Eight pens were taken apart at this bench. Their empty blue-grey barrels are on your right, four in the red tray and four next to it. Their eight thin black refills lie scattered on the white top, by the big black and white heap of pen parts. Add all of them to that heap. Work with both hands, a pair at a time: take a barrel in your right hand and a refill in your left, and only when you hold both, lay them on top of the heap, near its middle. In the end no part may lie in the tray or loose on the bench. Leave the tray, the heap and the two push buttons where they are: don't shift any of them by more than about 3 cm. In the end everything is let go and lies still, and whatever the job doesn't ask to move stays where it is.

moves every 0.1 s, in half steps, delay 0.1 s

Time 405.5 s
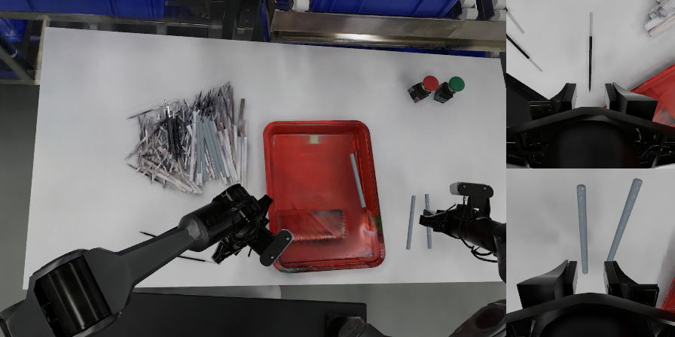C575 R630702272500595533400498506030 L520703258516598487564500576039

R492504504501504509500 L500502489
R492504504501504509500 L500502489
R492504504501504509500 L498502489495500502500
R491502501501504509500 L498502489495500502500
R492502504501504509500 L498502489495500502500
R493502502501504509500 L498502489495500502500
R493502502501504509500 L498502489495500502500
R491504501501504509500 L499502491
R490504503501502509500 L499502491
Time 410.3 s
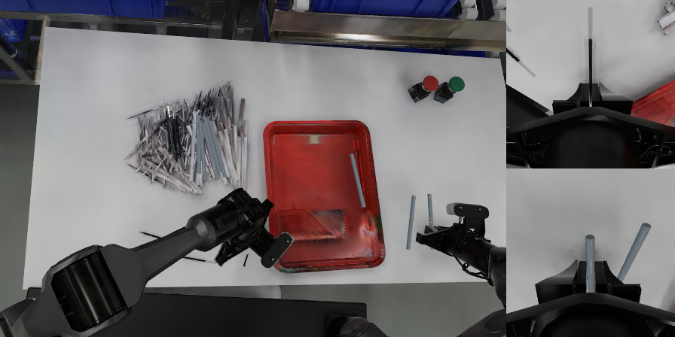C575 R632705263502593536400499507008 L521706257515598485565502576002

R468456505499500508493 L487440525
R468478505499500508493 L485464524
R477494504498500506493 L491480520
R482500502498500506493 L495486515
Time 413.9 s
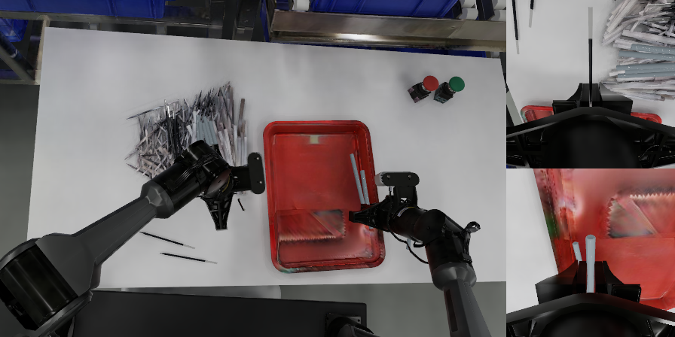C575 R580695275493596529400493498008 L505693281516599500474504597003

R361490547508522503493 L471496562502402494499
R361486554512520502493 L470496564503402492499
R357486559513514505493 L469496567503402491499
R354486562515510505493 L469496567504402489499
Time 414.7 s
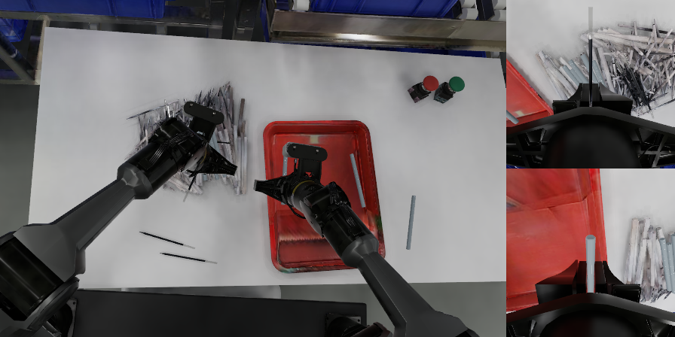C575 R532692288492594534401489506008 L493691299513598516403509522003

R358486550511470500493 L436518623509434493499
R370486546511472500493 L436532622510454497499
R398488540511478500493 L452542595509474499499
R420490533510482502493 L470546572509486499499
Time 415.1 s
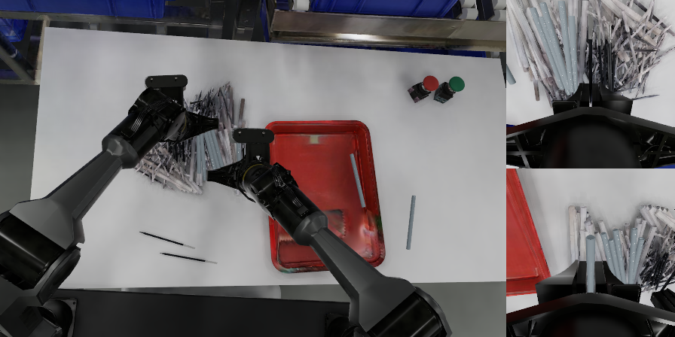C575 R510693294487593533401489492008 L482695316509598520401511490003

R451490525510488502493 L487534546509494499499
R472488519510492502493 L499520532509498499499
R484482515510494502493 L504508523508500501499
R490478516510494502493 L503502520508500501499
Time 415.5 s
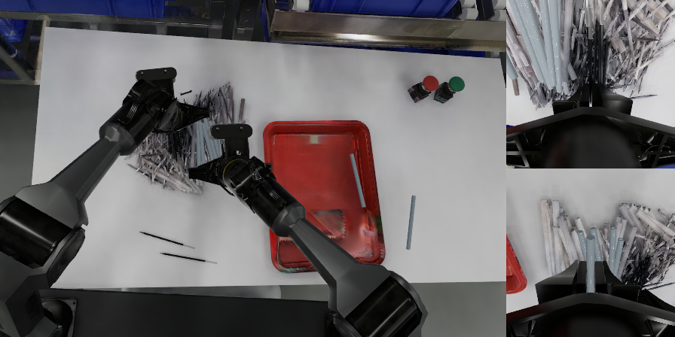C575 R505695295486593533401489489008 L480699319508598521402511487003

R490476516510496502493 L504500518508500501499
R492478516510496502493 L502500518508502501499
R492478516510496502493 L502500518508502501499
R493478514510496502493 L502500518508502501499
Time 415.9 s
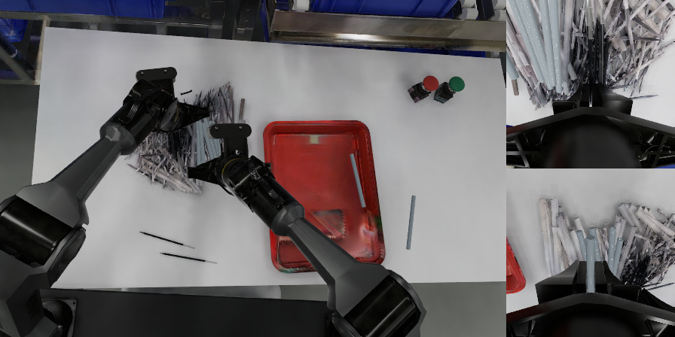C575 R505694295486594533401489489008 L480699319508598521402511486003

R493478514510496502493 L504500518508500501499
R493478514510496502493 L504500518508500501499
R490478516510496502493 L502500518508502501499
R492478516510496502493 L502500518508502501499
R493478514512496502493 L503500516508502501499
R493478514512496502493 L503500516508500501499
R493478514512496502493 L502500518508500501499
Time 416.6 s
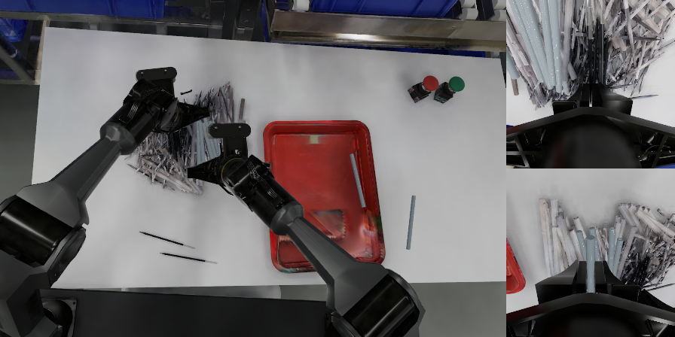C575 R504695295486594532401489489008 L480699319508598521402511486003

R493478514512496502493 L502500518508502501499
R493478514512496502493 L503500516508502501499
R495478515512494502493 L503500516508502501499
R495478515512496502493 L503500516508502501499
R487478525510496502493 L505500517508500501499
R481478534510496502493 L505502517506500500499
R470486549512494502493 L506504517507500498499
R462494557513494505493 L508508518509500499499
R470498547513494505493 L508508518509500499499
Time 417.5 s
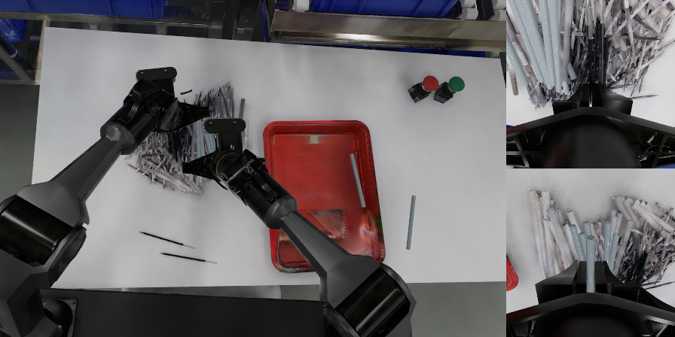C575 R501696299486594532401489488008 L480700320508597521402511486003

R481494536511494504493 L506508517509500499499
R488482527513496505493 L506508513506502500499
R488472527515496505493 L504508512506502500499
R490468526515496505515 L504508512506502500516
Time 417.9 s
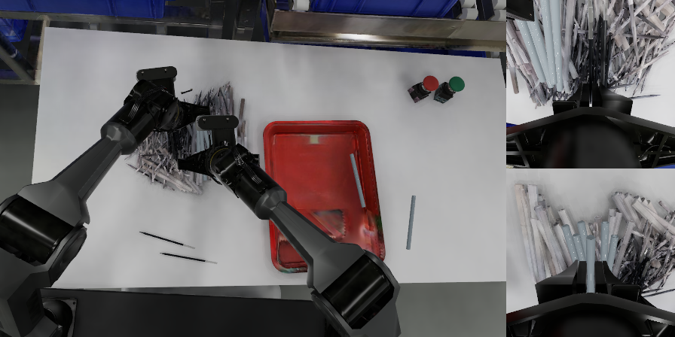C575 R500700300487594531401490488008 L480700320509597522402512486003

R490468526515496505515 L504508512506502500516
R496462524515498505511 L503500510506502500511
R501456522515498505500 L504492508
R535452509513502505500 L498480482506504502500
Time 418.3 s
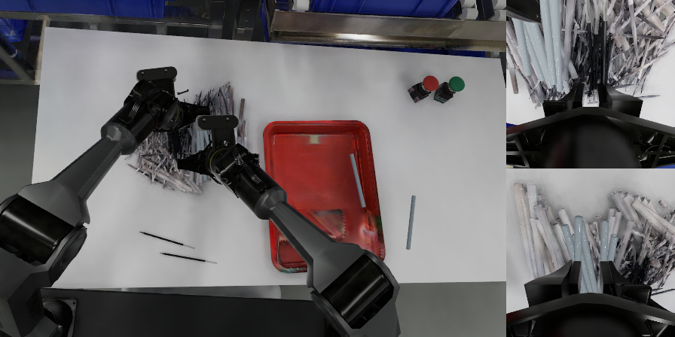C575 R500700300487594531401490488021 L480700320509597522402512486017

R572448496514508503500 L493466455504508501500
R611452483512512502500 L491466431504532506500
R630460477512512502500 L492474423503556510500
R641470475511504498500 L496488430502574511505
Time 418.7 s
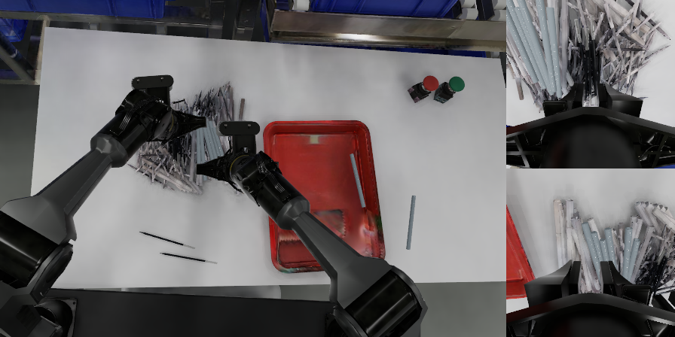C575 R515696295490595531401491495021 L478695310509598520400510498017

R644476472510494495500 L500496441502582511505
R645484470509484493510 L501502449502584511505
R644488467509478493510 L501504451503584510500
R645492465510474491511 L500506453501582509500
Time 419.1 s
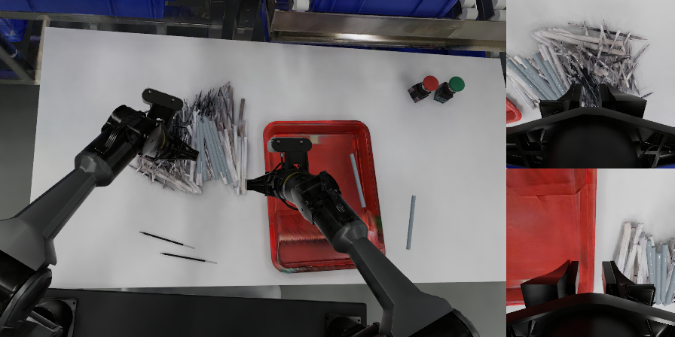C575 R540694286491595529401493492030 L476694301512598515409505542024

R646496466508474490506 L502508454502582507500
R647500464508476490506 L499508455502582507500
R649504460508478490500 L499510455501582504500
R649510454505486491500 L498512452501582503505
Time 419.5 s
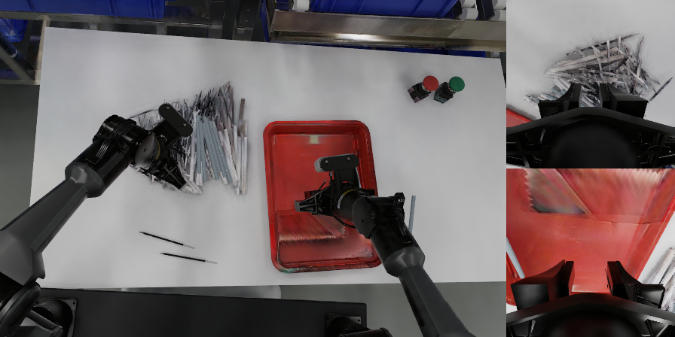C575 R564694279490595530402496480039 L476693294515599509437503578024

R648514450503494492500 L498514452499582502505
R647516447502508494500 L498516448500582500500
R645518446502518494500 L496516445500582500500
R643522446501534496500 L494520436501580498500
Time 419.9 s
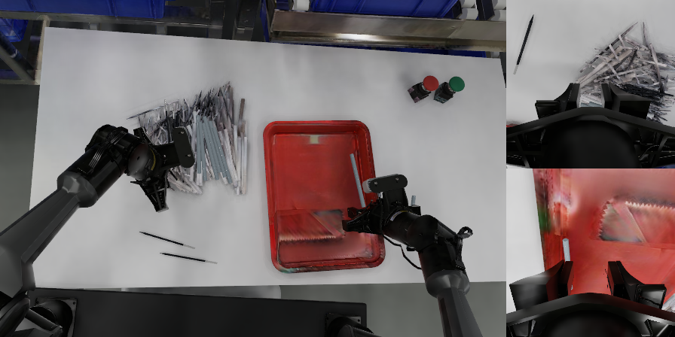C575 R588695271493594532401498483039 L475694286518598502479501598028

R643526446501546498500 L490524428499580497500
R633534451500550500500 L487534412496564499500
R625540456500550500500 L486542403494548500500
R598544465498538499500 L492548416494530500500
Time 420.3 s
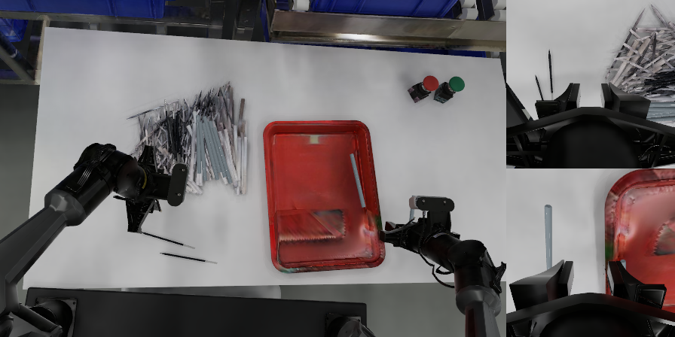C575 R609698263502594534400498509039 L472696273518598495518502598028

R573542474498528499500 L497548437496518501500
R545532487499516497500 L502540465497508501500
R527524495501508498500 L503532480
R515516499 L503524491
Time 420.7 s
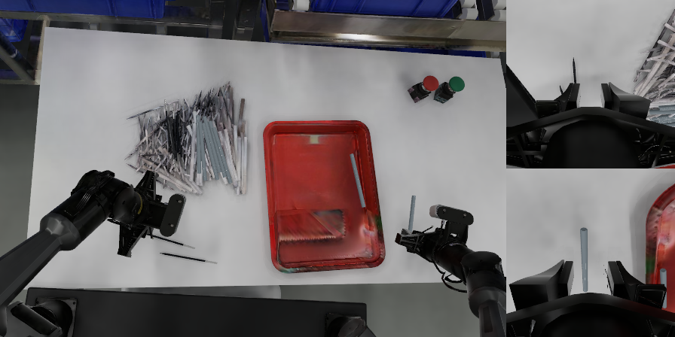C575 R618703260506594533402499521039 L471700266518598494525502597028

R510512497 L505520493
R506512496 L505518493
R505510498 L505518491494500500500
R505510498 L503518491494500500500
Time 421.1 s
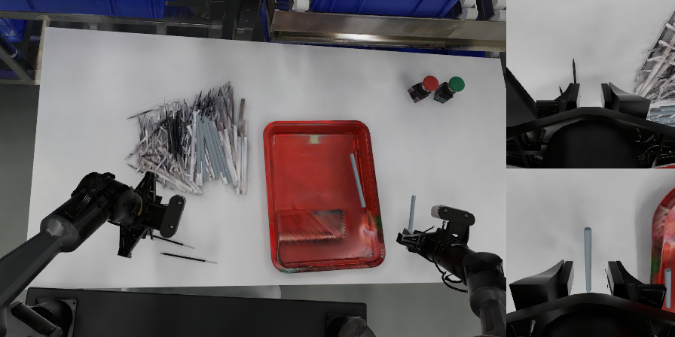C575 R618703260506594534402499521039 L471700266518598494525501597028

R503510497 L503518492493500502500
R503510497 L503518492495498502500
R503512497 L502518494495498502500
R503512497 L502518494
R503510497 L502518494
R503510497 L502518494495498502500
R505510498 L502518494495498502500
R503510497 L502518494495498502500
R503510497 L502518494495500502500
R503510497 L502518494
R503510497 L502518494495500502500
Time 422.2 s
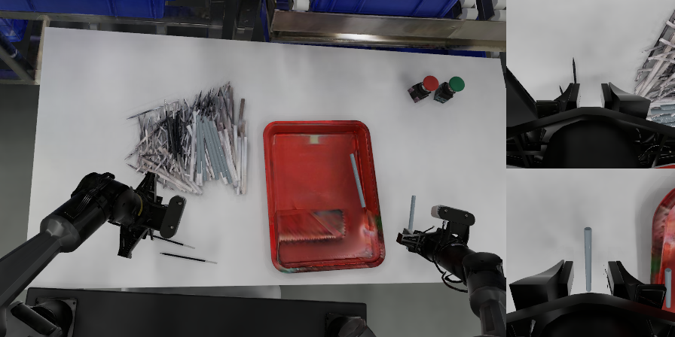C575 R618703260506594534402499521039 L471700266519598494525501597028

R503510497 L501518492495498502500
R503510497 L501518492495498502500
R503506497 L501518492493498502500
R503504499 L502516494495500502500
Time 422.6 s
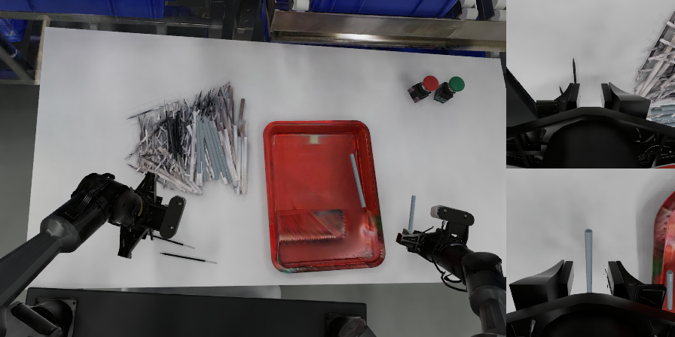C575 R618704260506594533402499522039 L471701266519598494525501597028

L502516494495500502500
L502516494495498502500
L502516494495498502500
L502516494495498502500
L502516494495500502500
L502516494495500502500
L502516494495500502500
L502516494495500502500
L502516494495500502500
L502514494
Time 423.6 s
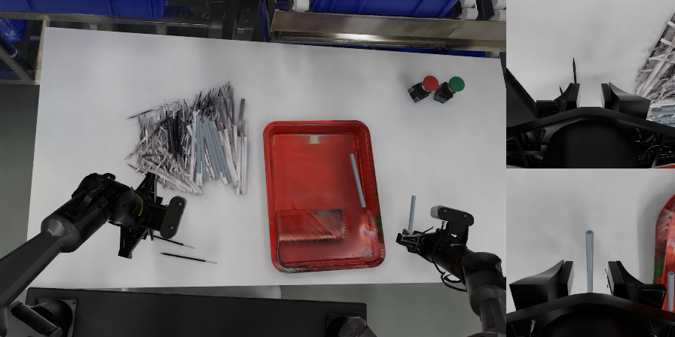C575 R619705260506594533402499522039 L471701266518598494526501597028

L502512494
L500512494
L499512496
L499512496
L499512496
L499512496
L499512496495498502500
L501510496
L501506496
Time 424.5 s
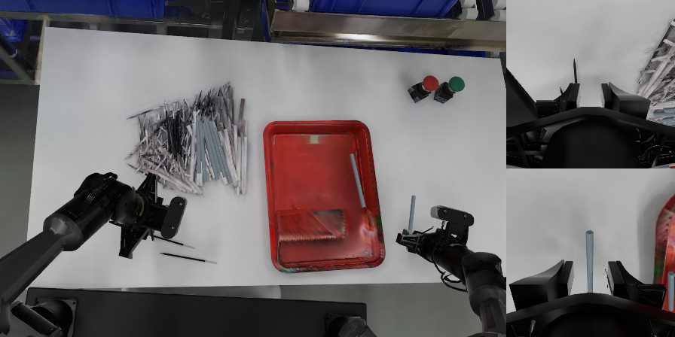C575 R619705260506594533402499522039 L471702265518598493526503597028

L501504498
L501504498
L501504498
L501504498
L501504498
R499504502 L504496489
R499510504 L508488479500502500500
R500516506 L510506467501502498500
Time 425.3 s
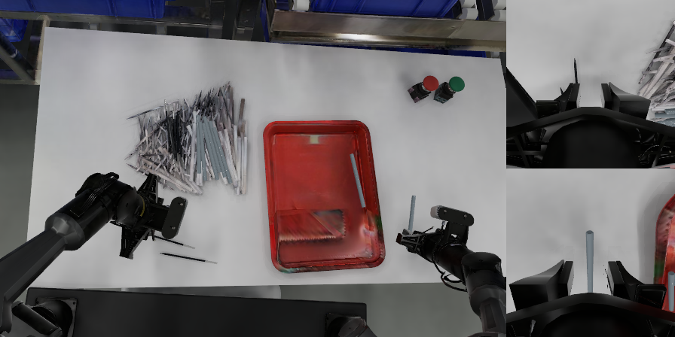C575 R619705260506594533402499522039 L472702265517598492526503597028

R498522510 L512524462503500497500
R498524512501500498500 L508538471
R498522512 L507540486506498496500
R497520509501498498485 L504534495
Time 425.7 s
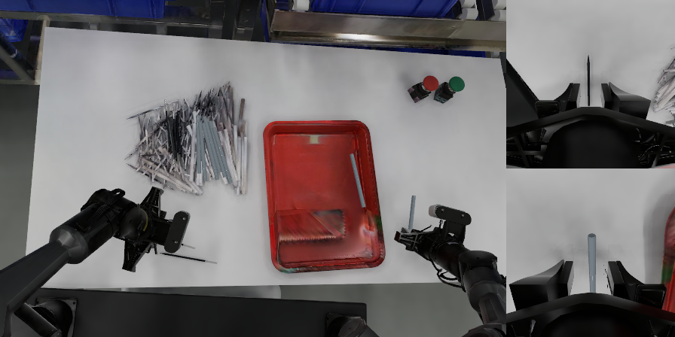C575 R620709261507594533403499524039 L473707259518598493525502597028

R495518507500498500485 L501532496
R492516504500498500492 L499528496
R489516500 L498524495
R487514500 L494522494
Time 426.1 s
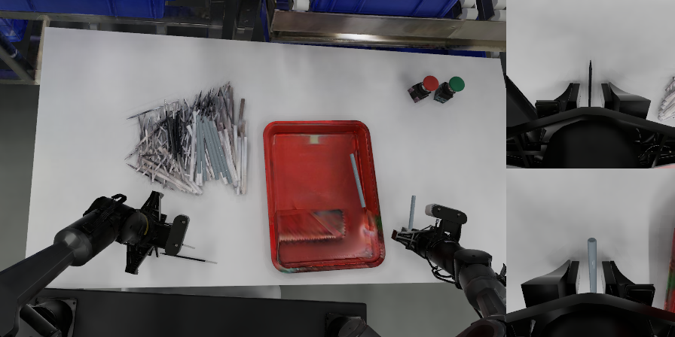C575 R620711261508594533403500524025 L473712258519598494524501597028

R487512500 L493520491499502502500
R486512497 L493518491
R486512497 L490518492
R484512496497496503475 L491518490499502504472
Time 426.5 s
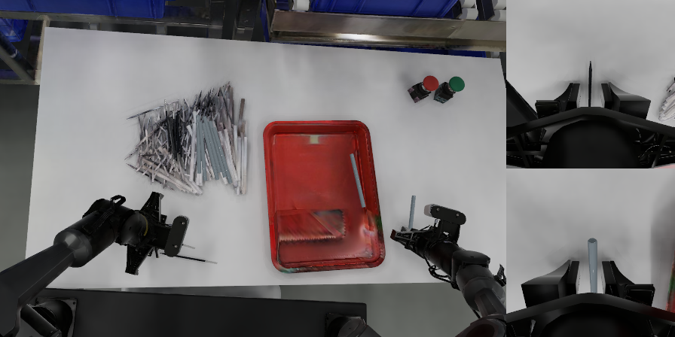C575 R620711262510593535403501524025 L473712258520598495525500597028

R485512495496496505475 L491518490499502504472
R481512495495496507489 L490518488496502505486
R479512494495496507493 L488518487495504507500
R479510494495496507493 L488518487495504507500
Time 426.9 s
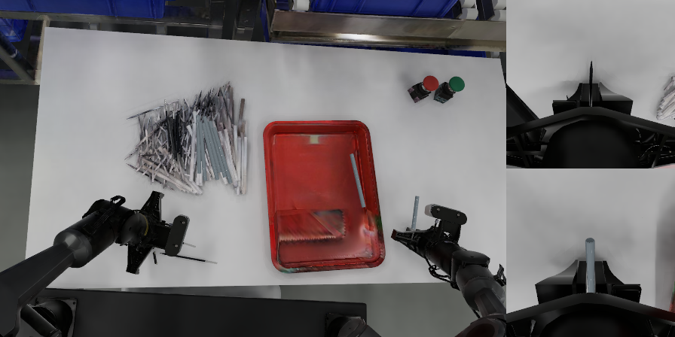C575 R621712262511593535403503525008 L473712259521598496524498597003

R479510494495496507493 L488518487494502506500
R478512496495496507493 L488518487494502506499
R478510496495496507493 L488518487495504507499
R482506498495496507493 L493508491496504505499
R482502498497496508493 L497498497496502505499
R485484499498496506493 L508464514496502505499
R489464502498496506493 L521430531
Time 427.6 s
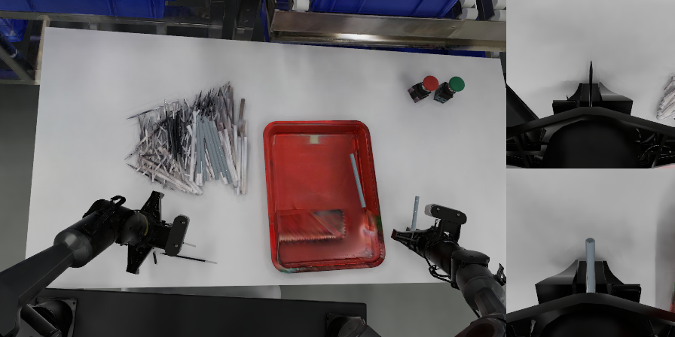C575 R621711262511593534403502525008 L474711259520598495524500597003

R485446505499496504493 L541420562500502500499
R488430509 L555424584
R484436509 L554448586504502499499
R477448511 L546468578
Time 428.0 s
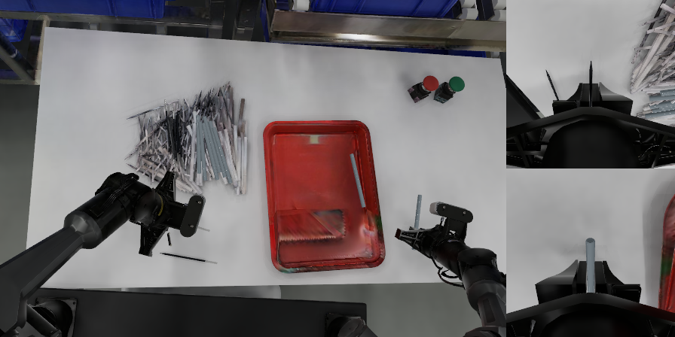C575 R619703262509594534403501524008 L483700271522597495526499597003

R479466510 L526482552
R485478507 L513486535
R492486505 L502488518
R496488505 L498488512
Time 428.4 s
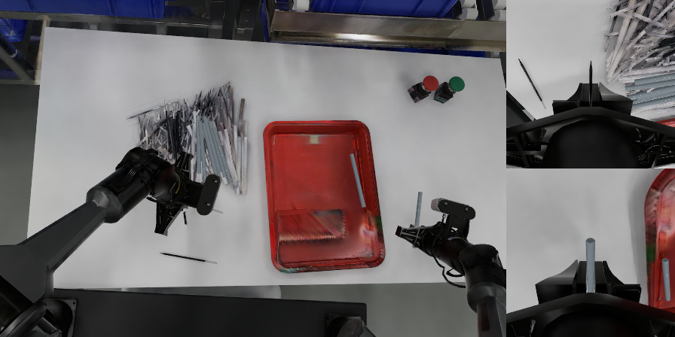C575 R617700263508594533403500524008 L488699277521598495526500597002

R498490506 L497488509
R498490506 L497486509
R499490504 L497486509
R499490504 L495488507
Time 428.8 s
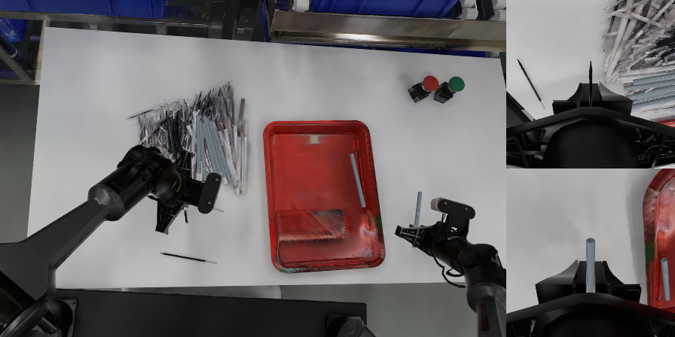C575 R617700263508594533403500524008 L488699277520598495526500597002

R499490504 L496490505
R499490504 L496490505
R499490504 L496490505
R499492504 L496490505
R499494504 L499490504
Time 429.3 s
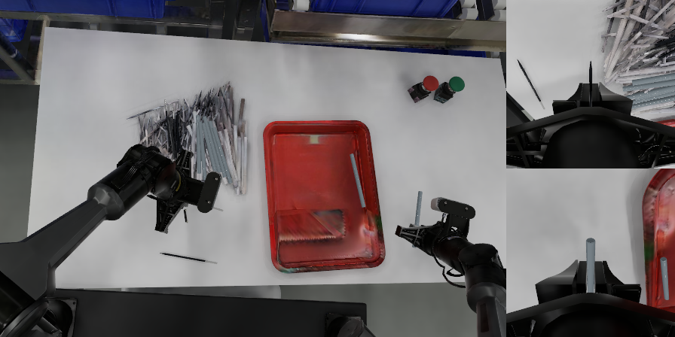C575 R616700263508594533403500523008 L487699278520598495526500597002

L501490503
L501492503
L501492503
L502492501
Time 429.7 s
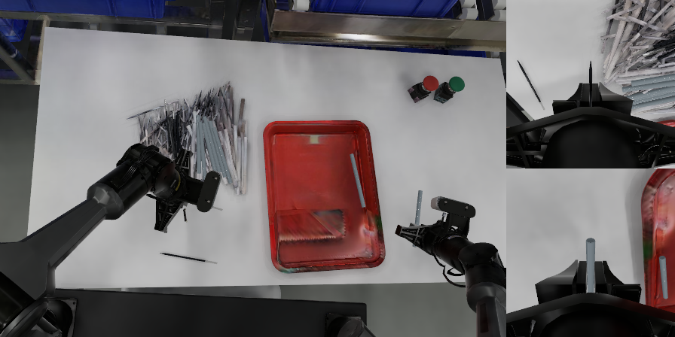C575 R616699263508594533403501523008 L487699278520598495526500597002

L502492501
L502492501
L502492501
L502492501
L502494501
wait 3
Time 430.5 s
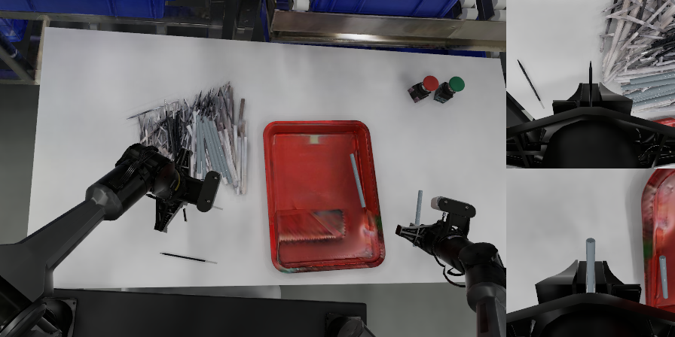C575 R616699263508594533403501523008 L487698278520598496526499597002

hold
R493498502 L498496506500496500499
R486498503500496500493 L496494511500494500499
R455490511499488502493 L492488527499476497499
R429486519499480502493 L487482542497458497499
R392482527498478506493 L486482550495436496499
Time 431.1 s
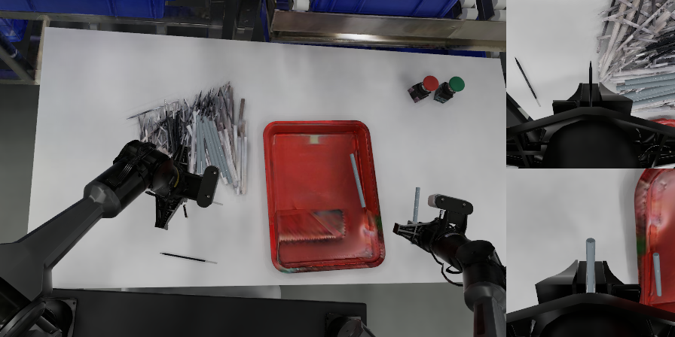C575 R611697266507594535402501517008 L486696282522598498516499599002

R369482531497478508493 L485482552493422495499
R358484533498486510493 L487488548491414495499
R355486535498494510493 L489490549490410492499
R357488537498502510493 L489492547489410490499
